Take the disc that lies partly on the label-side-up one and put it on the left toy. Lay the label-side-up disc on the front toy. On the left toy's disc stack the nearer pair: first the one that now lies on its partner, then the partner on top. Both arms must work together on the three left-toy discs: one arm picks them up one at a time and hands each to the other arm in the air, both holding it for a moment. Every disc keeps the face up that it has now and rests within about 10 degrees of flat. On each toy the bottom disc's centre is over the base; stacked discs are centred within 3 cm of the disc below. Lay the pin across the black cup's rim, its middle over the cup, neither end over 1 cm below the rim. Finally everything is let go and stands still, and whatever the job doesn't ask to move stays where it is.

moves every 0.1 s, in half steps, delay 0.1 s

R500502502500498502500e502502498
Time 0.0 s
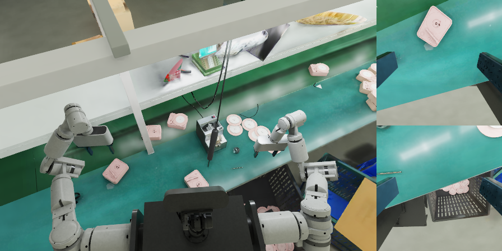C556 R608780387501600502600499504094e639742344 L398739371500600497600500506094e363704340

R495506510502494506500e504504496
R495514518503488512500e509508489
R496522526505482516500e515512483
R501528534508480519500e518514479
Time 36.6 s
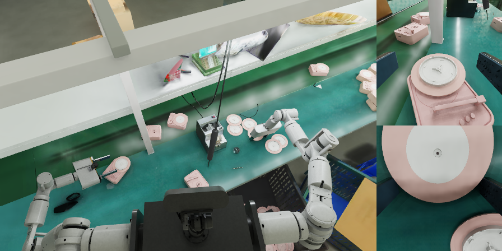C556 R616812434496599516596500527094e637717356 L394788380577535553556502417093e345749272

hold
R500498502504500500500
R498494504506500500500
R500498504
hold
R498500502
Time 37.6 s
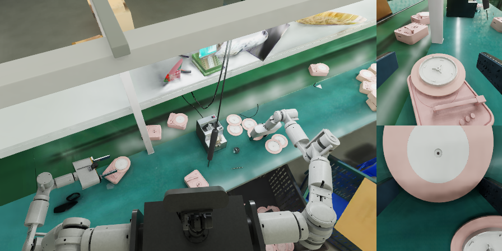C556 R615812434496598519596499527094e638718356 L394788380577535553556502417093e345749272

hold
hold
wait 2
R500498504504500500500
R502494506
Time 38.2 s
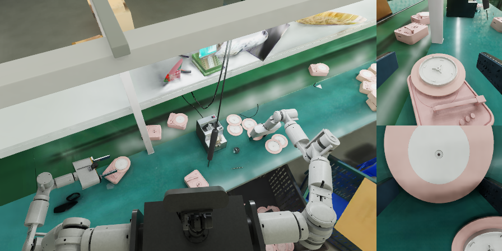C556 R614812435496598520596499527094e638718356 L394788380577535553556502417093e345749272

R502498504
hold
R500502500
R500502500
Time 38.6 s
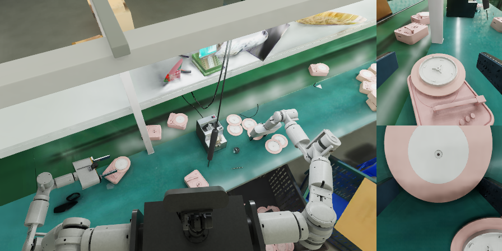C556 R615812435496598521596498526094e639718355 L394788380577535553556502417093e345749272

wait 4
R500498504502500502500
R500496506
R498500504
hold
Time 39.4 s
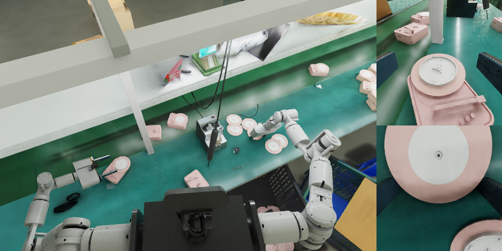C556 R615812436496598521596498527094e639718355 L394788380577535553556502417093e345749272

R500502500
R500502500
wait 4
R498500498498504500500
R498500496496510500500
R498500496494512500500
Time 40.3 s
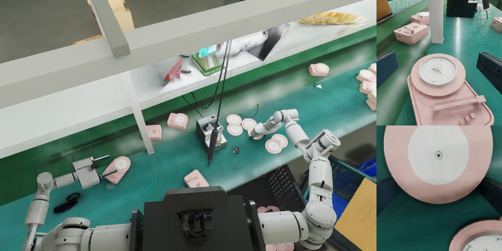C556 R615812436496598521597498525094e639718356 L394788380577535553556502417093e345749272

R498500496494512500500
R496500496496508500500
R498500496496508500500
R498500494494512500500
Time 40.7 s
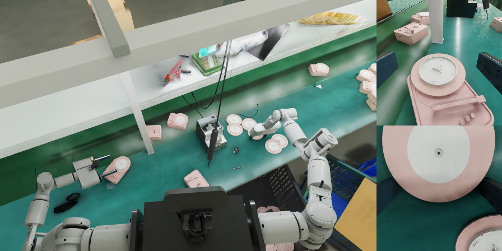C556 R615812435497598518598500518094e636717357 L394788380577535553556502417093e345749272

R498500494494512500500
R498500494494512500500
R498498496494510500500
hold
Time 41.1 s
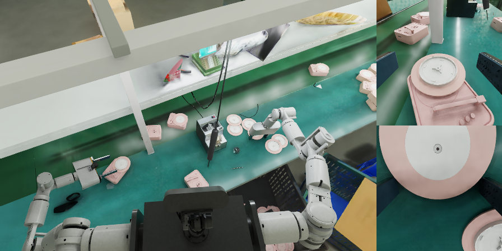C556 R615812434498599514600500510094e633717358 L394788380577535553556502417093e345749272

hold
hold
hold
R500500502
R500500504
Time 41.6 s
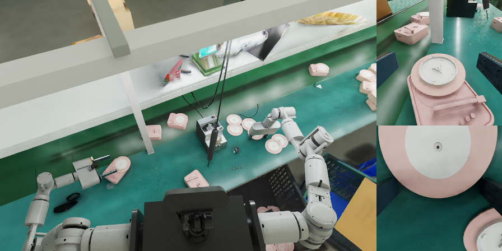C556 R615812434498599513600501508094e631716359 L394788380577535553556502417093e345749272

R498500504
R498500504
R498500504
R500500506
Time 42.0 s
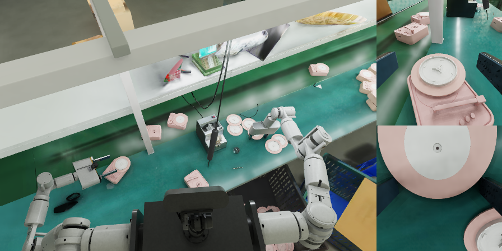C556 R614812434498599512600501508094e630716359 L394788380577535553556502417093e345749272

R500500506
R498500504
hold
R500502502
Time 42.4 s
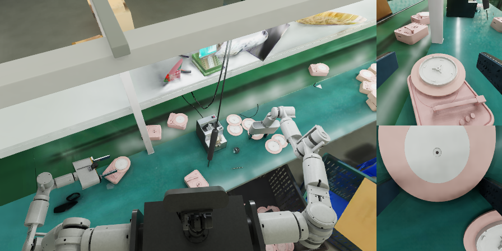C556 R614812435498599513600501508094e628715360 L394788380577535553556502417093e345749272

R500504502
hold
hold
hold
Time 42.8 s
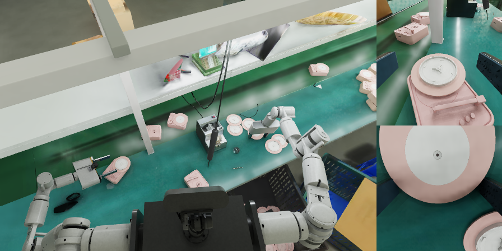C556 R614812436498599513600501508094e627715360 L394788380577535553556502417093e345749272

hold
hold
hold
R500500500500500500495
R500500500500500500495
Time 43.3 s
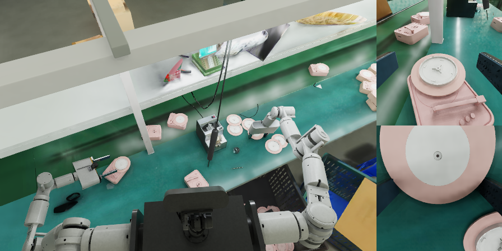C556 R614812436498599513600501508093e627715360 L394788380577535553556502417093e345749272

R500500500500500500489
R500500500500500500495
R500500500500500500489
R500500500500500500495
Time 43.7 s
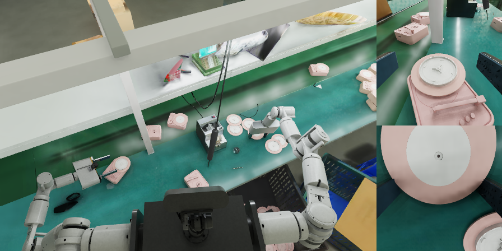C556 R614812436498599513600501508091e627715360 L394788380577535553556502417093e345749272

R500500500500500500495
R500500500500500500495
R500500500500500500505
hold
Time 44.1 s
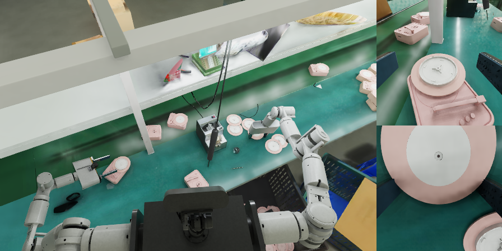C556 R614812436498599513600501508091e627715360 L394788380577535553556502417093e345749272

hold
R500490500
R500478500
R500474498
R502472500
R502478500
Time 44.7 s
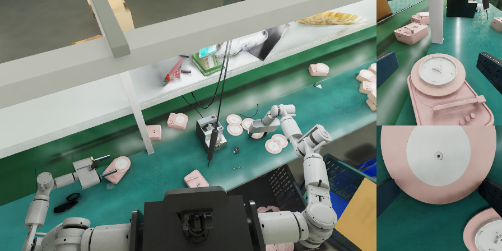C556 R613808436498599513600501509091e629714360 L394788380577535553556502417093e345749272

R500488500
hold
hold
hold
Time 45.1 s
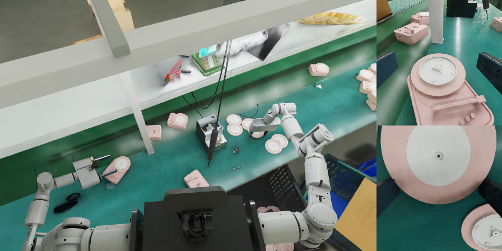C556 R613806436498599513600501509091e630713360 L394788380577535553556502417093e345749272

R498498500e502500500
R486490497500498502500e508498497
R471480490500494504500e516496495
R460468481500490506500e522494494
R454460471498488506500e527494492
R449456460496486506500e527492492
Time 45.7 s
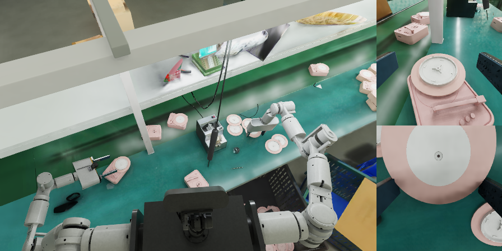C556 R607801433494599513599504514091e634712359 L394788380577535553556502417093e345749272

R446454446496484506500e531490490
R447452432494482504500e535490487
R456454417494482500500e535490485
R465458406494480500500e539488483
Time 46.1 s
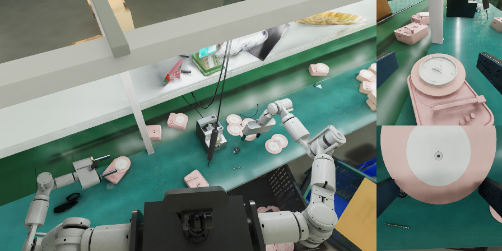C556 R595791420489599508596509525091e641710357 L394788380577535553556502417093e345749272

R476462398492478499500e539488483
R486466395492480495500e535490483
R496472396493482492500e531490484
R505476401493482492500e531490482
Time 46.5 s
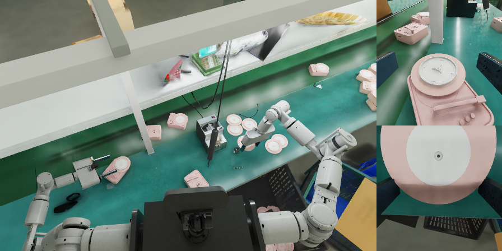C556 R590784398491600501592508539091e648708353 L394788380577535553556502417093e345749272

R511480413494484494500e527492484
R513486429496488494500e523494486
R512492447498492494500e515496491
R508494469498494496500e508498495
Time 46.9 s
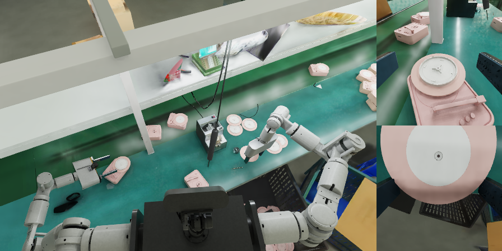C556 R591780381495600496588506548091e653706350 L394788380577535553556502417093e345749272

R503496488e504498498
R502498498
hold
hold
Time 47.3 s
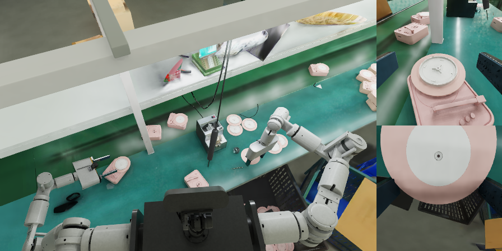C556 R592779378496600495587505549091e653706350 L394788380577535553556502417093e345749272

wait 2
R488504499500498500500e492502505
R453512494500488500500e469506520
R411522485502474502500e439510537
R376530473502464502500e411512547
R352536457502456502500e386512551
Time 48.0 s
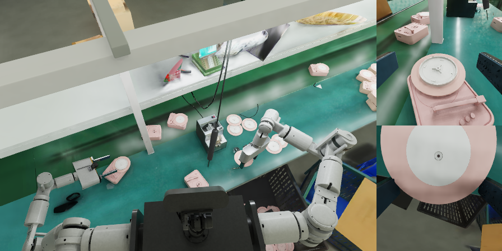C556 R580783376497600495580506560091e644707355 L394788380577535553556502417093e345749272

R339536440504452502500e367510546
R338534426506450502500e358508535
R347530417506448504500e357504523
R365524414506452504500e368500510
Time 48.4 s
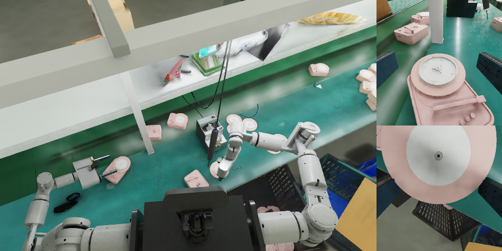C556 R547790363497600497554504584091e618709363 L394788380577535553556502417093e345749272

R390518420506458502500e384498501
R419514434506468502500e411498495
R455508459504482502500e450498496
R483502485502492502500e482500497
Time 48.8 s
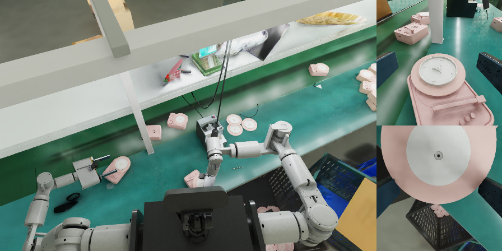C556 R527794348495600500530501595091e597709364 L394788380577535553556502417093e345749272

R496500498
hold
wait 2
R500512500
R502524500
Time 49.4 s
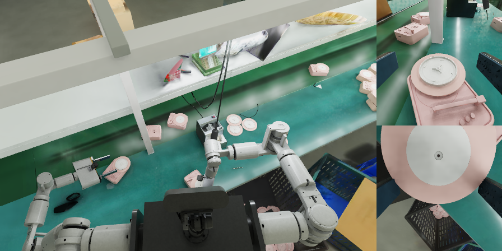C556 R525794347495600501528500596091e595709364 L394788380577535553556502417093e345749272

R502528498
R500518498
R500514500
R500516500
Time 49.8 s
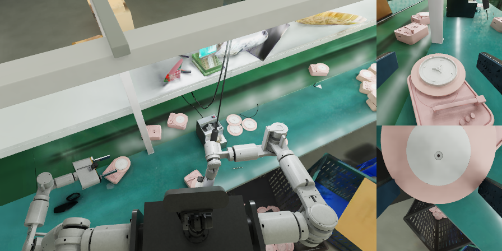C556 R526799347495600501528500596091e595711363 L394788380577535553556502417093e345749272

R500516500
R500512500
R500506500500500500514
hold
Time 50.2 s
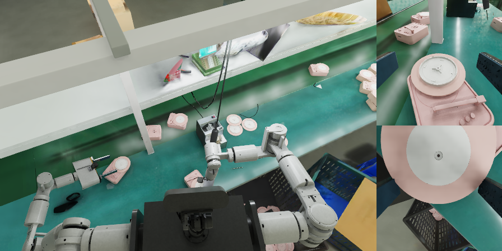C556 R526801347495600501528500596091e595713363 L394788380577535553556502417093e345749272

hold
hold
hold
hold
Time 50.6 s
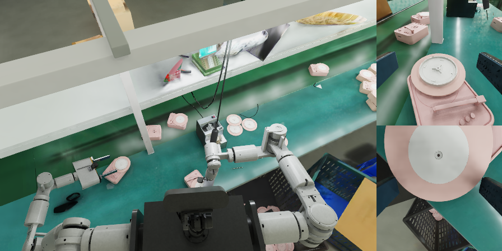C556 R526801347495600501528500596093e595713363 L394788380577535553556502417093e345749272

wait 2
R504496498
R510494497
R508484497
R506474498
R504472500
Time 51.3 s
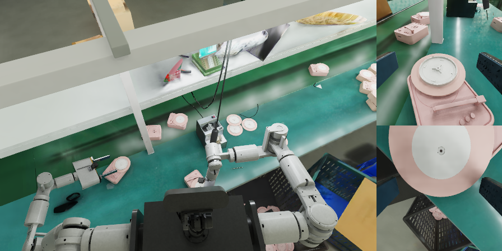C556 R527799346495600501527500596093e596712363 L394788380577535553556502417093e345749272

R504472500
R504472500
R504478500
R502490500
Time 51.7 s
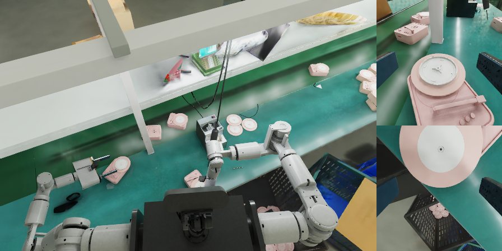C556 R527794346495600501527500596093e597709364 L394788380577535553556502417093e345749272

hold
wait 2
R514496527500512500500e518500503
R555488594500540496500e560500503
R612480656497570492500e604500502
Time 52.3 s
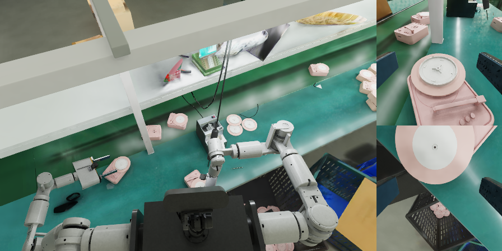C556 R529793348495600501530501595093e599708364 L394788380577535553556502417093e345749272

R656474673495584492500e628498494
R665472644495578492500e619494487
R621478589498554494500e579494486
R551492534500522498500e532498494
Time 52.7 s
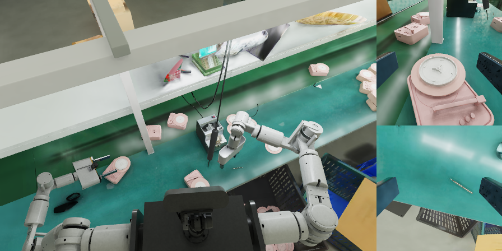C556 R560787382502600500578499562093e623707363 L394788380577535553556502417093e345749272

R508498505
hold
hold
hold
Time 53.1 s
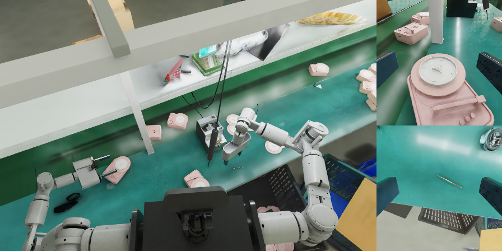C556 R564786384502600500582498558093e626707362 L394788380577535553556502417093e345749272

R502502502e500500500
R511506509498498500500e506500498
R521512518498494500500e512500497
R534516525498492500500e518500495
R547520533498490498500e524500494
R559524538500488498500e527500492
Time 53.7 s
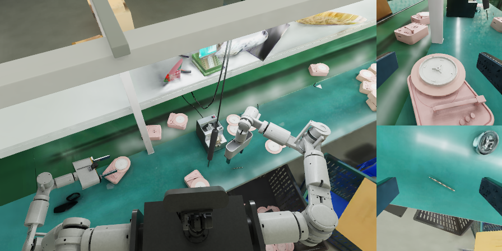C556 R569789389502600499578499562093e629707361 L394788380577535553556502417093e345749272

R569528543500486498500e533498489
R580530546500486498500e535498487
R590530547500484498500e537498485
R600530547500484498500e539498485
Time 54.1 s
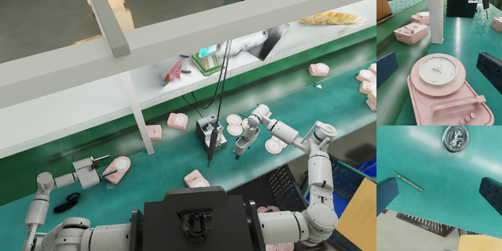C556 R584794398503600499570498571093e636707359 L394788380577535553556502417093e345749272

R608530544500484496500e539498483
R615528541502484496500e539498483
R619526537502484496500e541496481
R623524531502484494500e537496481
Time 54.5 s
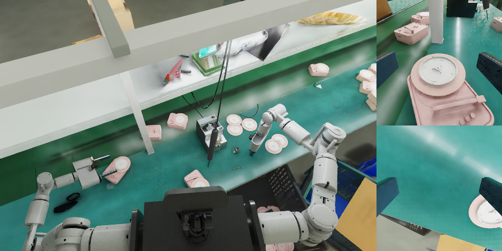C556 R607800407506600500559497580093e644706356 L394788380577535553556502417093e345749272

R618520523502484494500e533498481
R614516517502486494500e531498482
R605514514502488494500e527498484
R593510509500490494500e521498486
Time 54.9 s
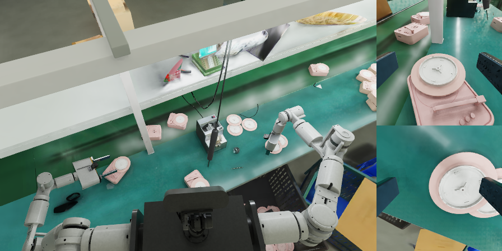C556 R631804412510599502549493587093e650705352 L394788380577535553556502417093e345749272

R575506504500492494500e515498489
R554504502502494496500e513498491
R532504502e508498495
R514502501e500500500
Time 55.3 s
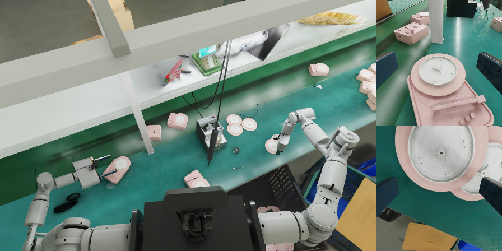C556 R645806413513599503543492590094e654705350 L394788380577535553556502417093e345749272

hold
hold
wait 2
R498504496500514500500
R496506494502526500500
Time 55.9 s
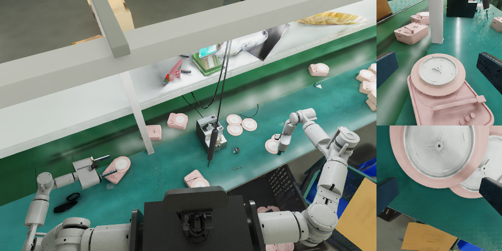C556 R646806413514599503545491589094e654705349 L394788380577535553556502417093e345749272

R496508494504530502500
R495508492504530502500
R496506496502516502500
R498506496502514502500
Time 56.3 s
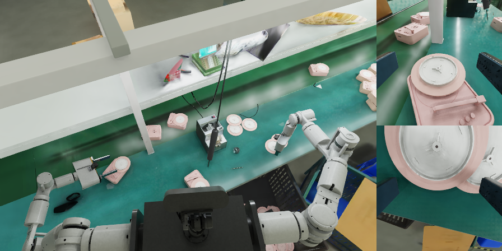C556 R645808412513599502562490577094e655706349 L394788380577535553556502417093e345749272

R498506494502522500500
R498506496502520500500
R498506498500508502500
R500506498
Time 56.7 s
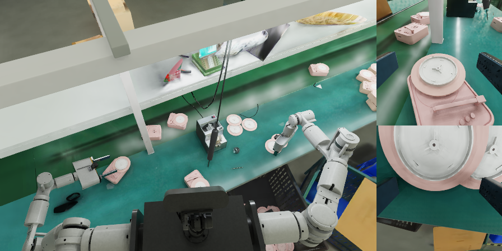C556 R645809411513599502572489569094e655706349 L394788380577535553556502417093e345749272

R500506500
R500506500
R500506500
R498504500
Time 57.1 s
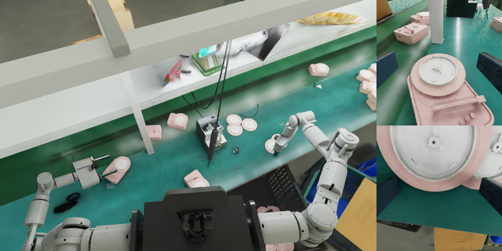C556 R646810411513599502572490569094e655707349 L394788380577535553556502417093e345749272

R498502502
R496502502
R496502502
R496502504
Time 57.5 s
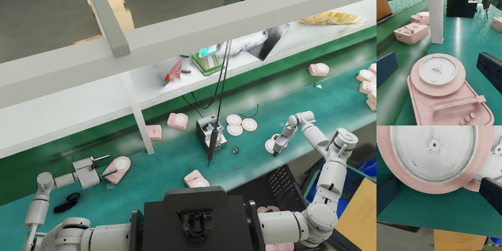C556 R645811411513599502572490569094e654707349 L394788380577535553556502417093e345749272

R496500504
R496500504
hold
R498502500
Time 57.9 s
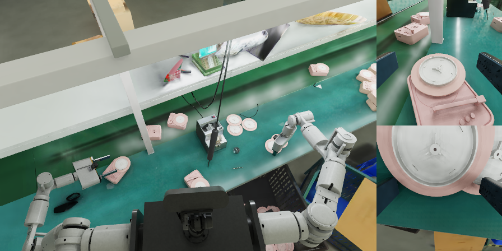C556 R644811412513599502572490568094e653708349 L394788380577535553556502417093e345749272

hold
R498502500
R498504502
hold
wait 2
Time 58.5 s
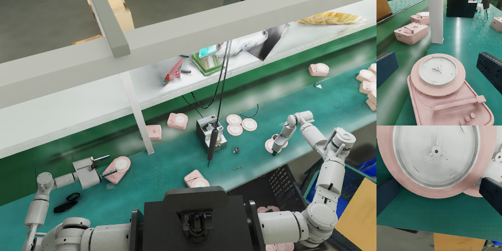C556 R644811412512599502572490569094e653708350 L394788380577535553556502417093e345749272

hold
R500500500502500498495
R500500500500500500495
R500500500500502500489
R500500500500502500489
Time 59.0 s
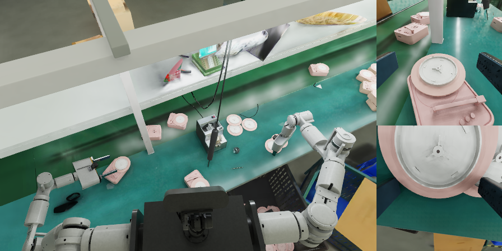C556 R644811412513599502571490569091e653708350 L394788380577535553556502417093e345749272

R500500500500500500489
R500500500500500500490
R500500500500500500495
R500500500500500500495
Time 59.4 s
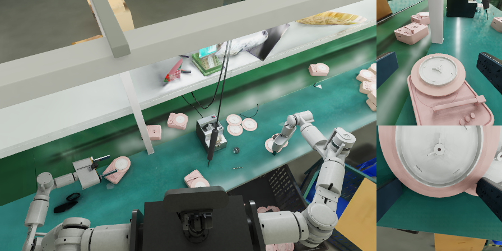C556 R644811412513599502572489568086e653708350 L394788380577535553556502417093e345749272

R500488500500500500495
R500478500500500500505
R500472500
R500472500
